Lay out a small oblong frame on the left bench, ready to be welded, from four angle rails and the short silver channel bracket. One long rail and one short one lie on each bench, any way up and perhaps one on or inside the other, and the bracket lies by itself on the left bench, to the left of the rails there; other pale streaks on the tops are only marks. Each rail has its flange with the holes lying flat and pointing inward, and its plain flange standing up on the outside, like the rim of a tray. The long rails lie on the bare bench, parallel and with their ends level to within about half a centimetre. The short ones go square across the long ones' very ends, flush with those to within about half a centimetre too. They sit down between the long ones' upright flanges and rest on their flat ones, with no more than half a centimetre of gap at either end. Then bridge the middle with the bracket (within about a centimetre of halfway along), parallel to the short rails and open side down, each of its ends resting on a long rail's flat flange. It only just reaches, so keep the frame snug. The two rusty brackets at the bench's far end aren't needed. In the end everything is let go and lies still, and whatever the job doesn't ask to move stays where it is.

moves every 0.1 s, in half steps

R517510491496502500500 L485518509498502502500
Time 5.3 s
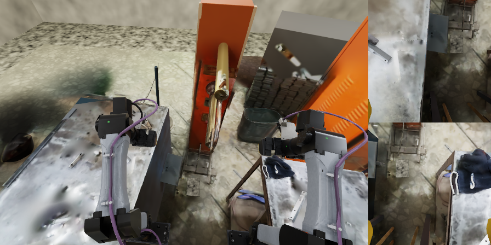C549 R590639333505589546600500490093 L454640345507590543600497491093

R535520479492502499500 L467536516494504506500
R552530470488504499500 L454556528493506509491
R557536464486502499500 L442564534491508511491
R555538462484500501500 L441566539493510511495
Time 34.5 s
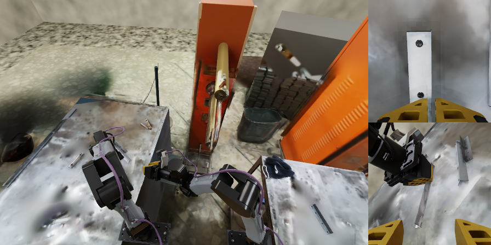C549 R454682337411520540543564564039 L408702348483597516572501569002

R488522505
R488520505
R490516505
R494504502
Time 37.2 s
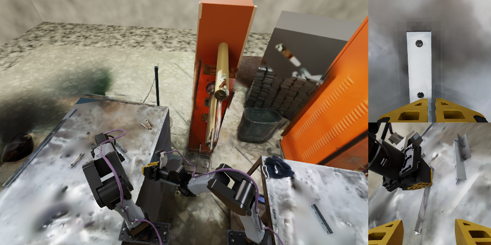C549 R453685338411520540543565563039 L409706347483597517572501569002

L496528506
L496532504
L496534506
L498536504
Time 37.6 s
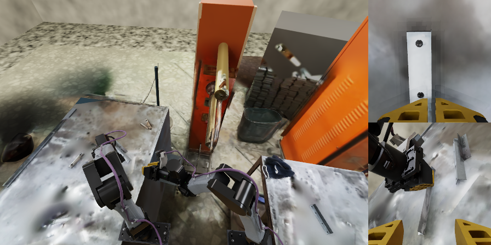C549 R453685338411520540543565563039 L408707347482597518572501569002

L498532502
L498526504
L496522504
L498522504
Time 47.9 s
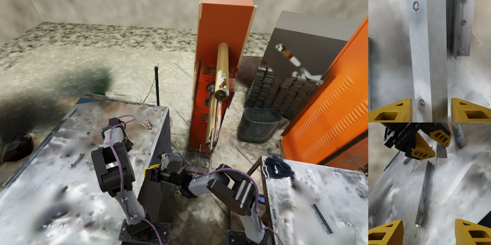C549 R454689337412524540545566561039 L419698361485598513561499579026

R487472509506500506500 L571444433499472482490
R487472509506500506500 L573452432497472480490
R490476507506500504500 L556458448499478484490
R494488502 L547460454499480486490
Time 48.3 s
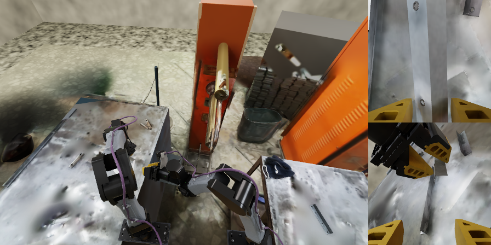C549 R453686338411521540544565562039 L426695354491599510552496585026

R498494500 L543462459501482488490
L545464459499484490490
L543462463501486490490
L540464467501488492490
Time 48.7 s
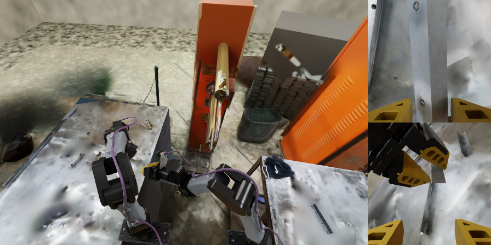C549 R453685338411521540544565563039 L430693350493599509546495589026

L536466469501490492490
L534468469499490492490
L532468470499490492490
L532468468499490492490
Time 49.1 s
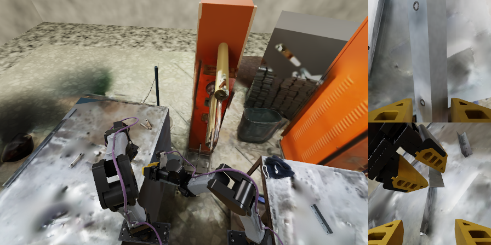C549 R453685338411521541544564563039 L432692348495600508542495590026

L530470470502492494490
L526470474502496494490
L523472480
L521474482
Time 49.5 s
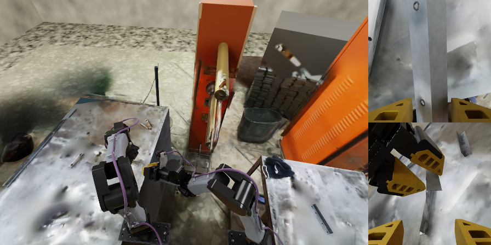C549 R453686338411521541544564562039 L433692347496600508541495591026

L519474483
L519474483
L515476485
L511486489
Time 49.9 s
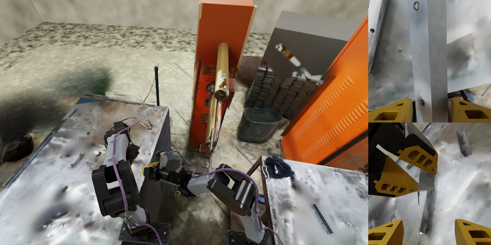C549 R453686338411522541544564562039 L435689345497600509540493591026

L506496494
hold
hold
hold
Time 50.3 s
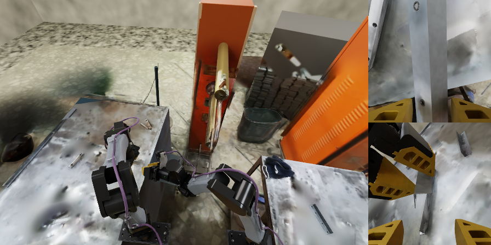C549 R453686338411522541544564562039 L435688344498600508540494591026

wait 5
R489496509498498500500
R475494518496498500500
R477496516
R479512514494496496500
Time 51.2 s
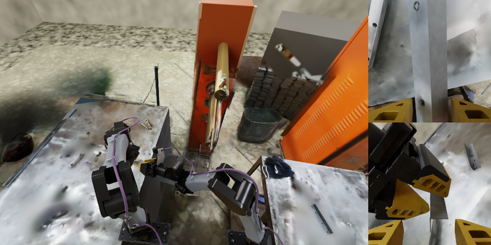C549 R449679341410517541542564564039 L435688344498600508540494591026

R485538509489496493500
R485544509489496491500
R483548509489496491500
R484554507489496491500
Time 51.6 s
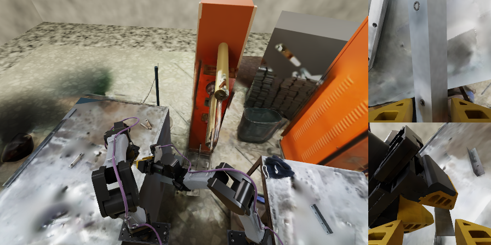C549 R446677343410517541542564564039 L435688344498600508540494591026

R486554505489496493500
R486554503489494493500
R486552501489494493500
R486550499492494495500
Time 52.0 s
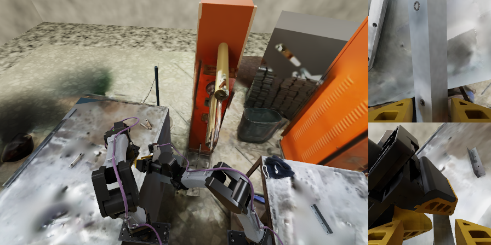C549 R444678344410518541542564564039 L435688344498600508540494591026

R490548499492496495500
R494550496492496495500
R496548494492496495500
R496546494492496495500
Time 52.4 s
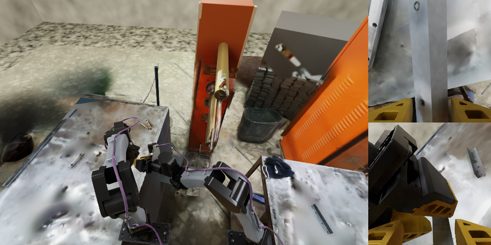C549 R444679344410518541542564564039 L435688344498600508540494591026

R496546494492496495500
R496546494492496495500
R496540494492496495500
R498524494494496498461
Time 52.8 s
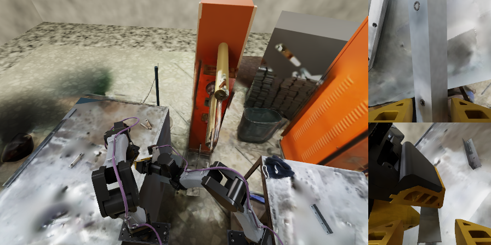C549 R443684344410521539543565563029 L435689344498600508540493591026

R498506496498498500461
R500500498498498500482
R500500500500500500482
R500500500500500500482
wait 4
L500500500500500500520
L500500500500500500520
